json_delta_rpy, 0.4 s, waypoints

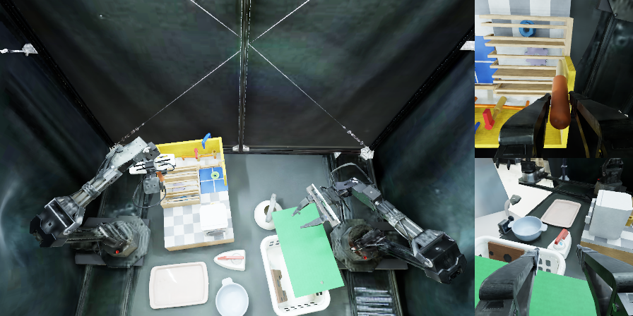R 35 -194 268, -48 84 -24, 87 50 1, 40. L 198 299 256, -4 0 -100, -23 97 1, 20. Camera -218 11 1244, 44 0 -90, 2 -100 0

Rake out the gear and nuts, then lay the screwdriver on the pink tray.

{"right": {"position": {"x": 0.4, "y": -0.4, "z": -0.1}, "rotation": {"roll": -0.4, "pitch": -0.1, "yaw": 0.0}}, "left": {"position": {"x": -1.0, "y": -0.7, "z": -26.8}, "rotation": {"roll": -0.2, "pitch": 0.3, "yaw": -0.1}, "grip": 0.00}}
